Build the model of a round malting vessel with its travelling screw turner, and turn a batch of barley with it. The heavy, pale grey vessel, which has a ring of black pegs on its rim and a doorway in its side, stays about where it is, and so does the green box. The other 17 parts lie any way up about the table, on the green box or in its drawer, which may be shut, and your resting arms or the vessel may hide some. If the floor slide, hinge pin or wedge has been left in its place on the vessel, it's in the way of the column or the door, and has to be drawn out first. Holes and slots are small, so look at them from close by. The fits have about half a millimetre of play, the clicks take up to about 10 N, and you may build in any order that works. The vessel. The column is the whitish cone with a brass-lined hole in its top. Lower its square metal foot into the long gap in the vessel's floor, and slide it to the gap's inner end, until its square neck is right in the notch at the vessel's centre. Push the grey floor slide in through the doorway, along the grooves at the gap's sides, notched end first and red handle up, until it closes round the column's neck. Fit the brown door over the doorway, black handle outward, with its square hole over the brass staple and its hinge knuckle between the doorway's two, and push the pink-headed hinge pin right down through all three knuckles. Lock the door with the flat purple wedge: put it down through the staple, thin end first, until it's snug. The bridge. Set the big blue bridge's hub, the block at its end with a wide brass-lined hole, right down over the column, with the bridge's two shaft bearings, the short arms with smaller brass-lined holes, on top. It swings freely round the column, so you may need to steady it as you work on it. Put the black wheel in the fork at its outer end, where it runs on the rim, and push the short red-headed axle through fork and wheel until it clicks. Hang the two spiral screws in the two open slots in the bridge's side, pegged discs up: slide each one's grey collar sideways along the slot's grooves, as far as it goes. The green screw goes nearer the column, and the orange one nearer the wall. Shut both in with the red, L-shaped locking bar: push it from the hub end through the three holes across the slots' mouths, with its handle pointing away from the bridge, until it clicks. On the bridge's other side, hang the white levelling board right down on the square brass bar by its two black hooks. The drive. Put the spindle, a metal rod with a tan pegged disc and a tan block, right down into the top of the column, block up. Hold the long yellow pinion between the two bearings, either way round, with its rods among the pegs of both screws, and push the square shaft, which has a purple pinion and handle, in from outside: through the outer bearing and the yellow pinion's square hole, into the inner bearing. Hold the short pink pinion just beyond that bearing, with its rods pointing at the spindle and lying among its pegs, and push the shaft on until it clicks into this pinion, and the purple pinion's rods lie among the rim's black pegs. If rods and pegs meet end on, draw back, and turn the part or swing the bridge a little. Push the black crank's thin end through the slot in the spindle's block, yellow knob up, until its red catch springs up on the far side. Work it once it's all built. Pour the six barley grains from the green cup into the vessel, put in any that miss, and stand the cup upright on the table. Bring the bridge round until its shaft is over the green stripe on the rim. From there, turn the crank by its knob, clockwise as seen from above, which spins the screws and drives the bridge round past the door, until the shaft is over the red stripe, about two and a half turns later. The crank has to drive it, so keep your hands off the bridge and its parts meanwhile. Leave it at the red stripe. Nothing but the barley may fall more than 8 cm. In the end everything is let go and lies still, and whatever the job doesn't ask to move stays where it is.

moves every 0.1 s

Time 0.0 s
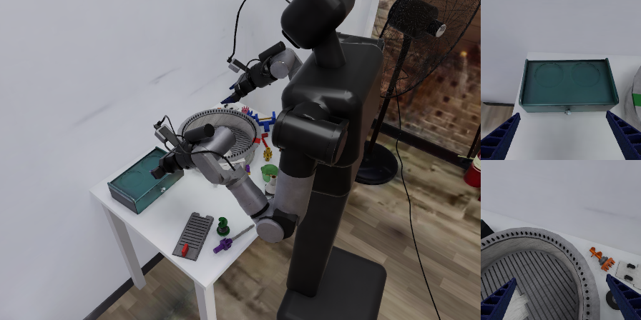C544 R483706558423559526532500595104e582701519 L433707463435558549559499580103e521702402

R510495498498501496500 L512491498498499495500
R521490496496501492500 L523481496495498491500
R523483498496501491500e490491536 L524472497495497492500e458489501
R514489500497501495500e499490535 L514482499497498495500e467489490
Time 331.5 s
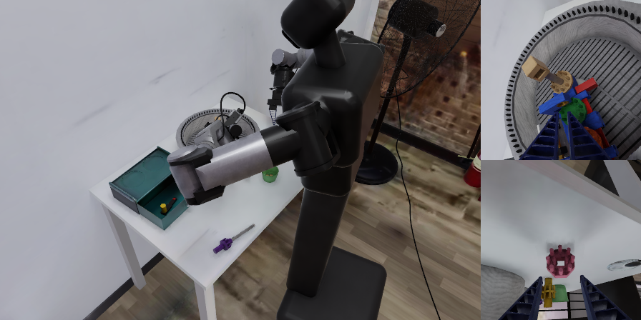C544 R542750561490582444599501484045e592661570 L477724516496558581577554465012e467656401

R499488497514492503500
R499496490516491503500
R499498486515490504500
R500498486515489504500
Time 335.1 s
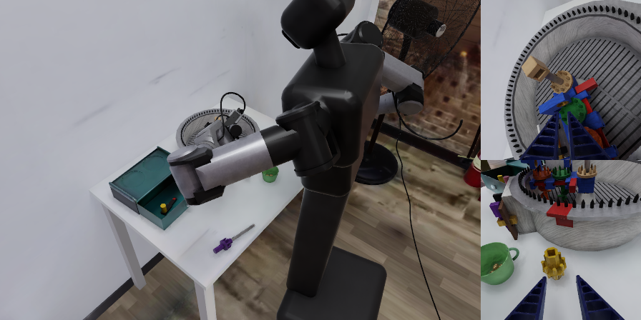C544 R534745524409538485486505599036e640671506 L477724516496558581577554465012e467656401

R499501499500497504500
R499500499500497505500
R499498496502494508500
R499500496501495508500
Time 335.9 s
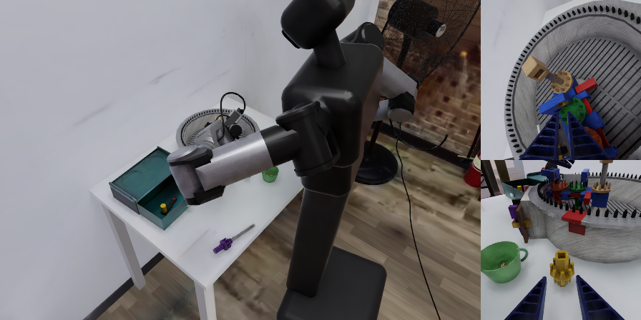C544 R534745521406526476476500597036e636677505 L477724516496558581577554465012e467656401

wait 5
R492502498
R486504496499499501500
R487503495
R490503496500498500500
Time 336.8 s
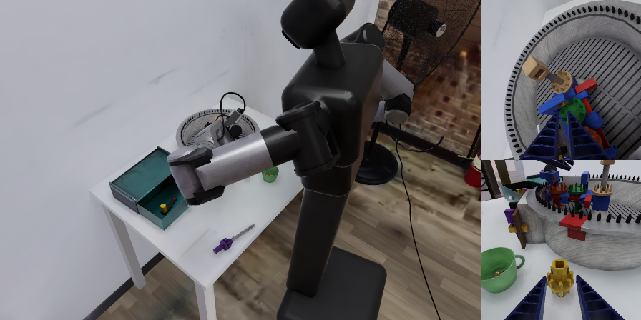C544 R530745521406525476475500597036e634679506 L477724516496558581577554465012e467656401

R491504496
R492503496
R494503497
R494502497
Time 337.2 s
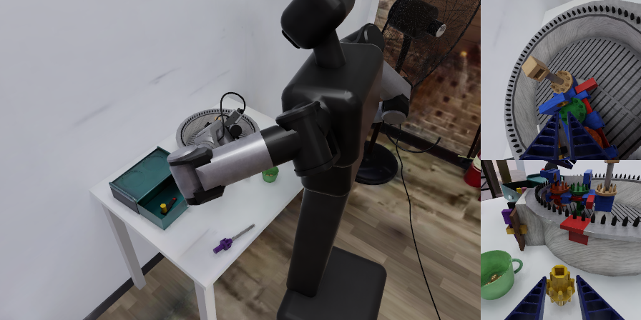C544 R526746520406525475474500597036e632681507 L477724516496558581577554465012e467656401

R495502497
R495502497
R495503497
R496502497
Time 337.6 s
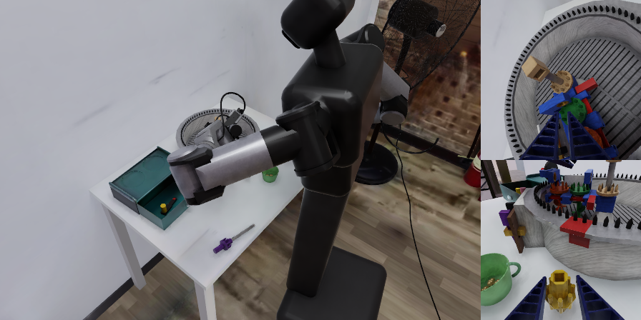C544 R524747520406525475474500597036e631682507 L477724516496558581577554465012e467656401

R499501498
hold
R500501499500500500465
R500501499500500500465
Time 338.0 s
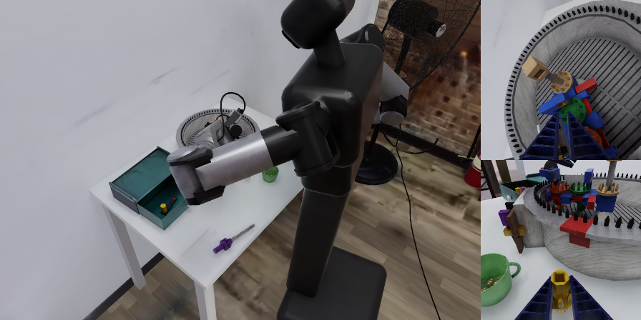C544 R524747519406525475474500597019e631682507 L477724516496558581577554465012e467656401

R500500499500500500480
R500500499500500500484
R500500499500500500484
R500501499500500500484e501498504
Re502498504
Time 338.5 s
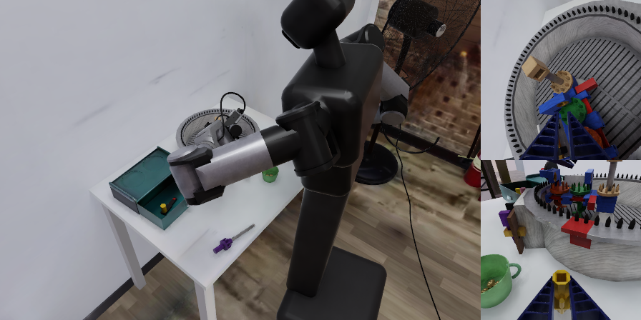C544 R524747519406525475474500597018e631682508 L477724516496558581577554465012e467656401

hold
hold
hold
R500488500 L498497495497498494500
R500476500 L495494490494497488500
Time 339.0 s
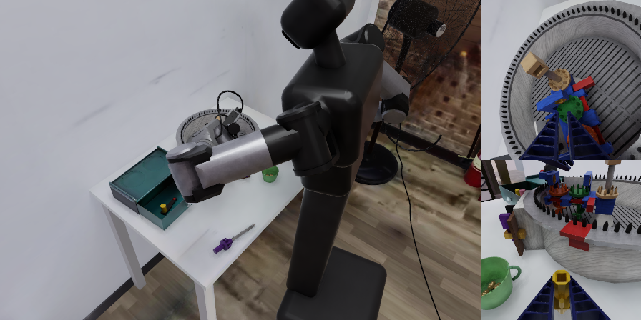C544 R524744519406525475475500597018e633680509 L477724515499561579581547465012e466653401

R501467499 L493491490494497488500
R501464499 L492493492495497491500
R500465499 L494495493495497492500
R500465499e516476514 L494495492495497492500
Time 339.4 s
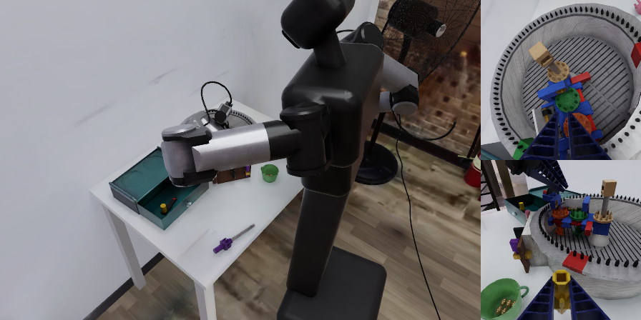C544 R524730519406525475474500597018e639672511 L475721511505567574589531466012e463640403

R500463500e515474517 L494495492495498491500
R501463497 L493495492495498491500
R500477499 L493496495497498496500e500485503
R494480506499502501490 L493497494497498496500e501486503
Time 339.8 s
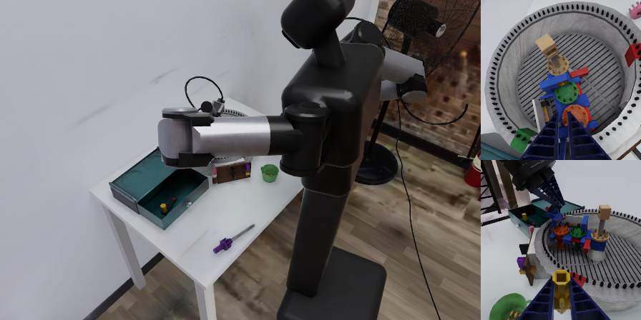C544 R523718520406524475475501597018e644665516 L474719508511570570593518467012e463630405

R488474514497505502490 L497496492496497491500
R487471514497506503490 L492494493496497492500
R484478518496508503490 L493495493495497491500e500510489
R479484522495509504490 L493494493495496490500e500517485
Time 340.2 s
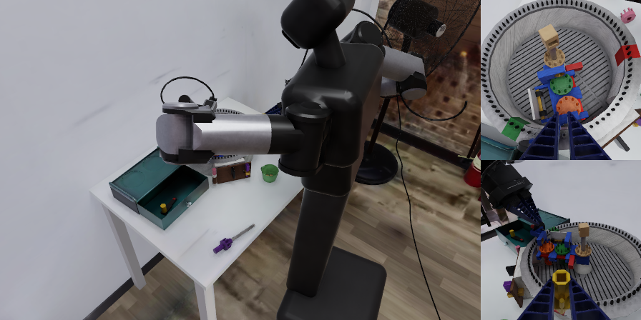C544 R517709527403520484485505599018e643664519 L472717505518574565595503470012e463628405

R476485524495509505490 L494493494496496490500
R486491514497506503490 L496496497498498495500
R486491514496506503490 L495496496497498494500
R481488521493509504490 L496495492495497490500
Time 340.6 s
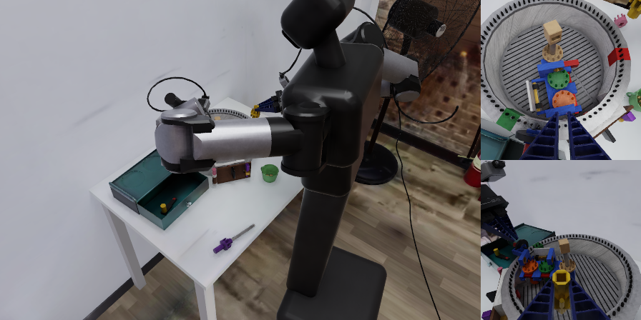C544 R510705536401514495496511599018e640668522 L470715502524575562596490474012e463631403

R480488522493509504490 L494494493496496491500
R481489521492509503490e489507518 L494495492496497490500
R480488524490510504490 L494494491495496489500
R484490517492507503490 L494495494496497492500
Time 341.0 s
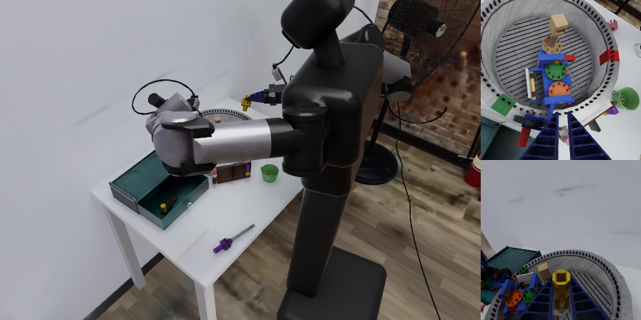C544 R502700546401509507509523597018e636672528 L468713499532575558595475480012e463633402

R484492518491508503490 L495494494495497490500
R480491523488510503490 L494493491493496487500
R486494514492506502490 L494495495496497492500
R487495512492506502490 L497498500
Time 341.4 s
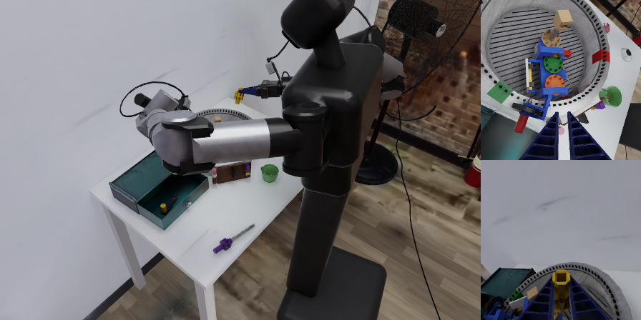C544 R496697554402507518519537591018e630674535 L466711496539575554591462486012e463633404

R484496518486509502490
R481495518485509502490
R481497516485508501490
R482500512484507501490
